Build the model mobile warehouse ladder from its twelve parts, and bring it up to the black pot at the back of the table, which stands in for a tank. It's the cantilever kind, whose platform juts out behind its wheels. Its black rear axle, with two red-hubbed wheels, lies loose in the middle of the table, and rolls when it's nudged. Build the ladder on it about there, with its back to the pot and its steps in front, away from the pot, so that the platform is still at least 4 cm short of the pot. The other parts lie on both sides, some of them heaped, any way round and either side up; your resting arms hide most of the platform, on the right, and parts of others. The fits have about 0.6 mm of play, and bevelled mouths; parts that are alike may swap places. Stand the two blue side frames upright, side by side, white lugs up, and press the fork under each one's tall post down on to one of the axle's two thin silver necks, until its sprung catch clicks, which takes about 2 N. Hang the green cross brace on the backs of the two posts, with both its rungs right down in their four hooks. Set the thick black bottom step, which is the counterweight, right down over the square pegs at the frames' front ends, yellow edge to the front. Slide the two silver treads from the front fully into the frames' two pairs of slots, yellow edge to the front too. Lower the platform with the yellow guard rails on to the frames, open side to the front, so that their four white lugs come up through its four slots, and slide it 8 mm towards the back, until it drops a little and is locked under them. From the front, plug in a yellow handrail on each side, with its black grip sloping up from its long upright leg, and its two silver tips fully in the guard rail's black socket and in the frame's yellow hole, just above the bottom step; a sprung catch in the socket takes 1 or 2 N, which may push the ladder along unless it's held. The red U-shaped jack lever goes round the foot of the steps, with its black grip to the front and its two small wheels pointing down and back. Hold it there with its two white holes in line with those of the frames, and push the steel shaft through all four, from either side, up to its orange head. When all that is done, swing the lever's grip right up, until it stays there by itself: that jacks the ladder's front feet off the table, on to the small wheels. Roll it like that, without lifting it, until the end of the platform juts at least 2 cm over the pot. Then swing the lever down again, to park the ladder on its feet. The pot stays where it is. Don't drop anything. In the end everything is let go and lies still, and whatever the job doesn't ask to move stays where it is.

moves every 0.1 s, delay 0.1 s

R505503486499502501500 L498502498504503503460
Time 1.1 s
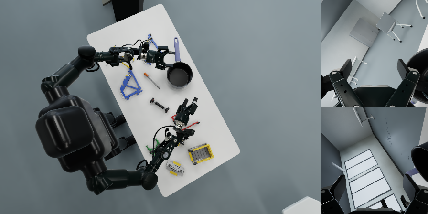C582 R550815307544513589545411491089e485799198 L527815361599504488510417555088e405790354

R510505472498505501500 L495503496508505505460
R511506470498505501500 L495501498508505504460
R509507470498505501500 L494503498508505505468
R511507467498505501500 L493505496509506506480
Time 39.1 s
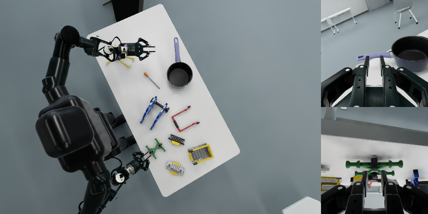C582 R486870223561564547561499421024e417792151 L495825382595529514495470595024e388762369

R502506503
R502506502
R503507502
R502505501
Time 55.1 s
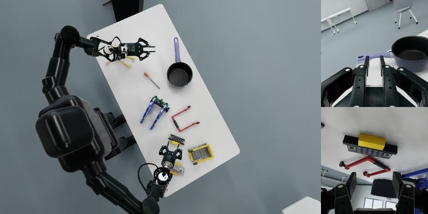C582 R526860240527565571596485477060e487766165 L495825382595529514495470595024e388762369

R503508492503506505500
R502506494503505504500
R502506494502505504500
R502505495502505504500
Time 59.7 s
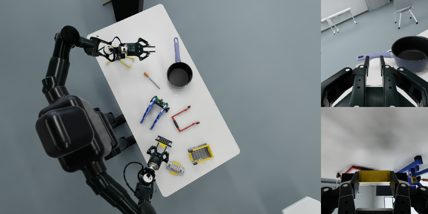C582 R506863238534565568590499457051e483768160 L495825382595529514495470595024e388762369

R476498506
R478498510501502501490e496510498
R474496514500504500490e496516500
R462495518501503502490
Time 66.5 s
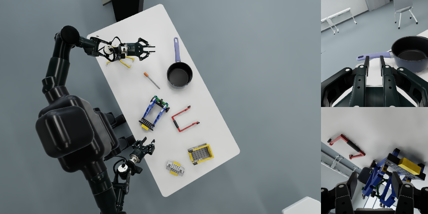C582 R490854246550556566585453476059e448790148 L495825382595529514495470595024e388762369

R518498481491488487500
R517498482491488487500
R516497484492488486500
R513496487493487487500
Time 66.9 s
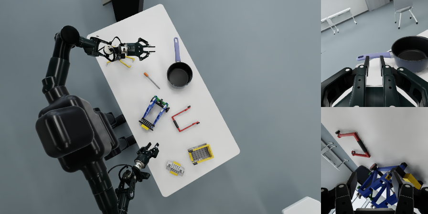C582 R496852240549555568576435497059e455781145 L495825382595529514495470595024e388762369

R511497489493487488500
R508498493493487488500
R505498495494486488500
R502499498495485488500
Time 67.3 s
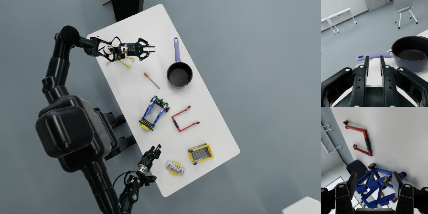C582 R499851237546552572564424515059e458775145 L495825382595529514495470595024e388762369

R501500499494485489500
R498500501495485490500
R496500501496485490500
R494502501496484490500
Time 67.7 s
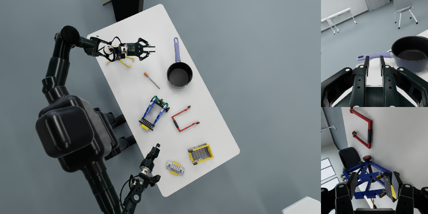C582 R498850237536551579542416535059e461772145 L495825382595529514495470595024e388762369

R493503502496484490500
R492504502496484491500
R491504503496484491500
R491504502496484491500
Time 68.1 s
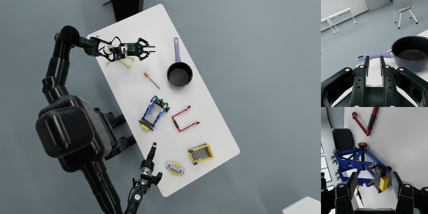C582 R494851239523551583520414547059e463772146 L495825382595529514495470595024e388762369

R490505501497483492500
R489506500497483492500
R489506500497484491500
R488506500497484492500
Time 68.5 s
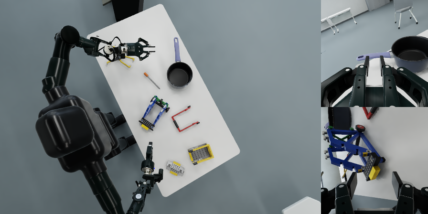C582 R489853239508553584497416554059e465772147 L495825382595529514495470595024e388762369

R489507498497483493500
R490508497497483492500
R490508496497483492500
R489508495497483493500
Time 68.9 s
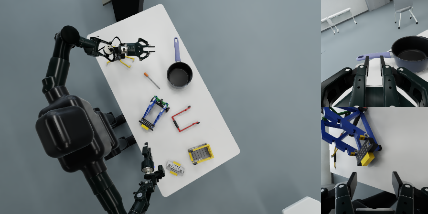C582 R484856238493557582473420554059e467773148 L495825382595529514495470595024e388762369

R491508494497483493500
R491508493497483493500
R493508492497483493500
R493508491497483493500
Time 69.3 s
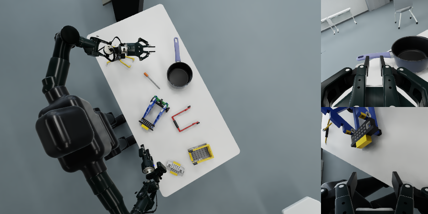C582 R479860234479562575452426547059e469774150 L495825382595529514495470595024e388762369

R495508490497483493500
R496508489497483493500
R497507488497483493500
R498507487497483494500
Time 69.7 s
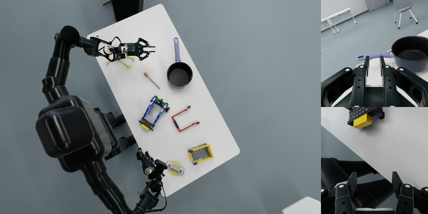C582 R476864229467569565434434536059e472774152 L495825382595529514495470595024e388762369

R500507486497483494500
R502507486497482494500
R503507485496482494500
R508505485496482492500
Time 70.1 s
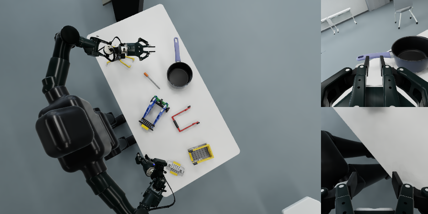C582 R474867222457574551422441520059e477773156 L495825382595529514495470595024e388762369

R512503485497482492500
R514503484497482492500e530473533
R517502485497480492500
R519501486496480492500
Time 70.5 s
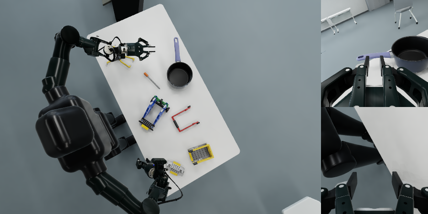C582 R475869215453580537415447504059e488764165 L495825382595529514495470595024e388762369

R519501486496481492500
R518501485496481493500
R519501483496482494500e512487531
R523500485496481493500
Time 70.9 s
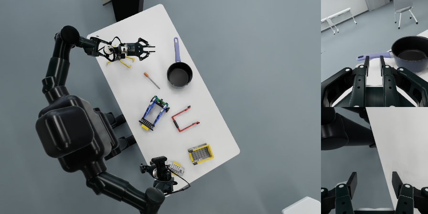C582 R482871207453586517412456481059e495757178 L495825382595529514495470595024e388762369

R525500486495481492500
R527500488496482492500
R529500489496483492500
R531498491496483492500e505491528
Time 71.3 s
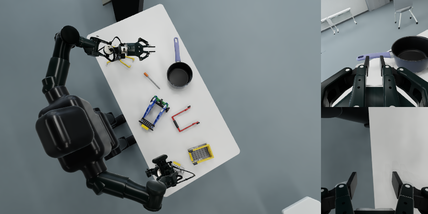C582 R492871201460592500416463460059e497754187 L495825382595529514495470595024e388762369

R532497494496483492500e504490532
R536495496496482491500
R536495498497482491500
R535494500497482492500e500493528
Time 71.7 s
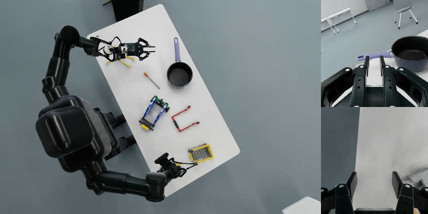C582 R504870197473595486424470442059e499751197 L495825382595529514495470595024e388762369

R535493502496482492500e499493533
R537491506496481492500
R534491509497483493500
R522494507498490495500
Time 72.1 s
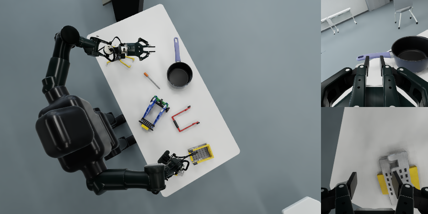C582 R516867198486596477437473427059e499749206 L495825382595529514495470595024e388762369

R517495508499491496500e496497525
R517495508499490496500e495498529
R518494510498490496500
R514496508499493497500
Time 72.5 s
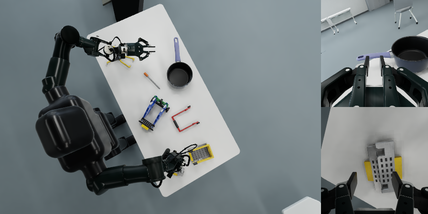C582 R525865201497596473447475419059e497748215 L495825382595529514495470595024e388762369

R508497505500496498500
R507498504500496499500e495501518
R507498504499496499500e494502522
R509497505499495498500
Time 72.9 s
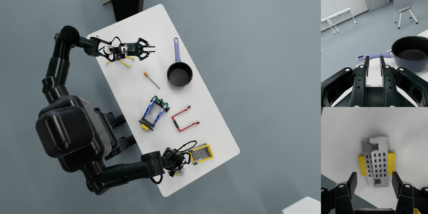C582 R528864203500596472452476416059e496748219 L495825382595529514495470595024e388762369

R508497506500496498500
R507497505500496498500
R508498505499496498500e496502512
R505499503e497502510
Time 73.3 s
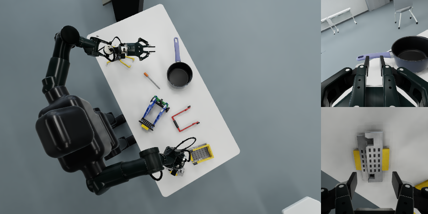C582 R531863204504596472456476413059e495748223 L495825382595529514495470595024e388762369

R502499502
hold
hold
hold
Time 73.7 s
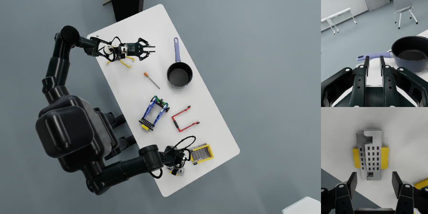C582 R532863205505596471457476413059e494749225 L495825382595529514495470595024e388762369

hold
R501511499
R501520497
R499517496
R499514497
R500513499
